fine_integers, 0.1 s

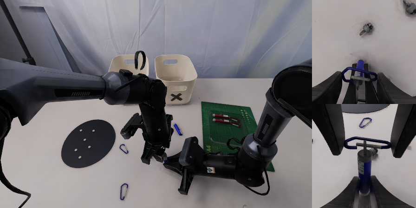R 221 -42 24, 31 81 -50, 93 -37 -1, 12. L 233 -20 76, -9 -17 -98, 90 -43 -1, 44. Camera -9 1 493, 74 -1 -68, -1 -100 0
22133,-4210,2355,-19219,-12993,-10945,1223,23319,-1960,7632,25635,16207,-2606,4405

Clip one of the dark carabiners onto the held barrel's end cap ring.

21952,-4006,2295,-19263,-13157,-10685,0,23413,-2239,7848,25573,16102,-2602,0
